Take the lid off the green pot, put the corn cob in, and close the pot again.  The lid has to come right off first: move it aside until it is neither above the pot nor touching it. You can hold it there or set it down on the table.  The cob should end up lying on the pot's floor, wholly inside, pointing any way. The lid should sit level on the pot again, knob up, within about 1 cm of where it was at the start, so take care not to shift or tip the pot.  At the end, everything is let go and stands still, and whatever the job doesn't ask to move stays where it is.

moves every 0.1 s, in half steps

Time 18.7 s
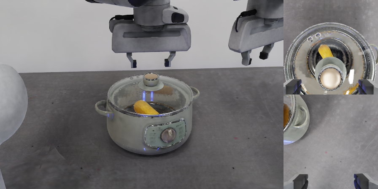C529 R575574423500600500582500557059e573469316 L507577425500600501600500508076e446467340

L500418496
L500452496
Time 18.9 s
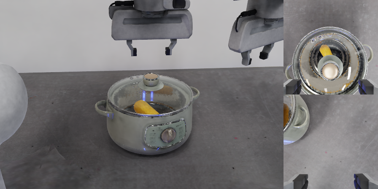C529 R575574423500600500582500557059e573469316 L507569425500600501600500508076e446467336

L498484496
L500508498
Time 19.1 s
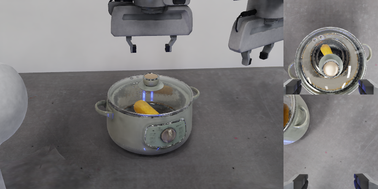C529 R575574423500600500582500557059e573469316 L507569425500600500600500508076e445467335

hold
L500496500
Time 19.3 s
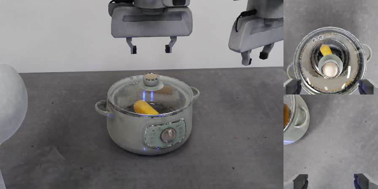C529 R575574423500600500582500557059e573469316 L507569425500600500600500508076e446467336

hold
hold
